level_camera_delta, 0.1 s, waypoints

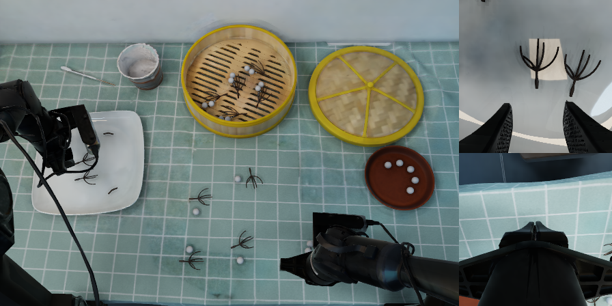R 137 815 92, 1 100 -1, -100 1 10, 2. L -363 790 328, 0 100 0, 41 0 -91, 38. Camera 855, -3 92 38, 100 3 0

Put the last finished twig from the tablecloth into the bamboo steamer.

R497492503501501502498 L500500501500500500501
